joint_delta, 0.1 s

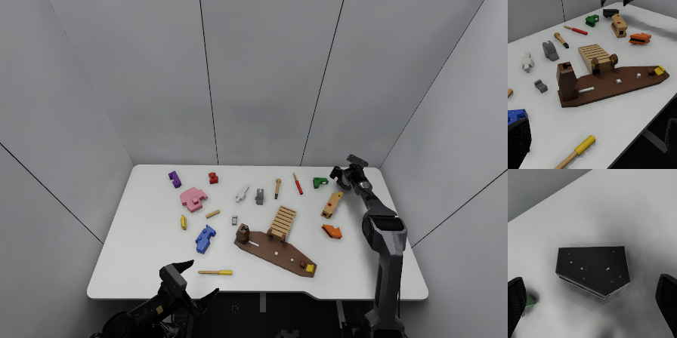R joints 0 136 -111 -26 40 49, 583 -367 73, 51 -25 -82, -53 -85 -7, 95. L joints -32 10 -16 -13 37 16, 125 184 218, 65 -62 -44, -69 -72 0, 100. Camera -101 59 970, 63 -2 -77, 0 -100 2

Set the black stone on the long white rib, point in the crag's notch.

R497537473497490502499
